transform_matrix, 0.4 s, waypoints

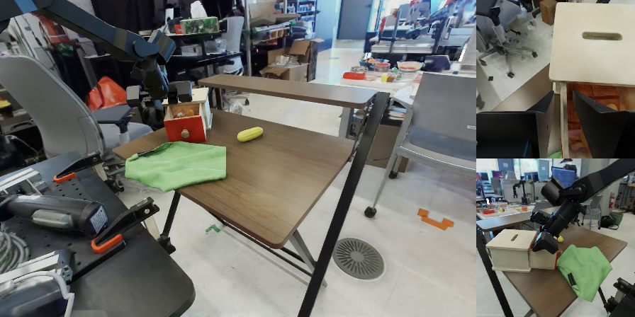R 530 252 105, 37 52 -77, 81 -59 -1, 24. Camera 211 -459 341, 55 65 -52, 73 -68 -8
matrix: 0.462 0.807 0.368 0.530 0.617 -0.591 0.519 0.252 0.637 -0.012 -0.771 0.105; gripper: 0.024

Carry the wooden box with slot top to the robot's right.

matrix: 0.462 0.809 0.365 0.536 0.620 -0.588 0.519 0.260 0.634 -0.013 -0.773 0.079
